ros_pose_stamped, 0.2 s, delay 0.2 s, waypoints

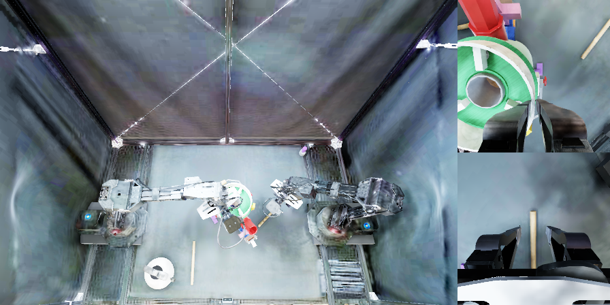R 97 -255 61, -1 0 -100, -72 -70 1, 35. L 5 34 264, 0 -2 -100, -54 84 -1, 3. Camera -248 10 1228, 45 -1 -89, 0 -100 1
right_pose: {position: {x: 0.0972, y: -0.2547, z: 0.0607}, orientation: {x: 0.921, y: -0.390, z: -0.002, w: 0.002}}
right_gripper: {position: 0.0351}
left_pose: {position: {x: 0.0050, y: 0.0344, z: 0.2642}, orientation: {x: 0.279, y: -0.960, z: 0.008, w: 0.002}}
left_gripper: {position: 0.0027}

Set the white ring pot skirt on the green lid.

right_pose: {position: {x: 0.0971, y: -0.2541, z: 0.0607}, orientation: {x: 0.919, y: -0.393, z: -0.002, w: 0.003}}
left_pose: {position: {x: 0.0049, y: 0.0347, z: 0.2629}, orientation: {x: 0.276, y: -0.961, z: 0.007, w: 0.006}}
left_gripper: {position: 0.0205}
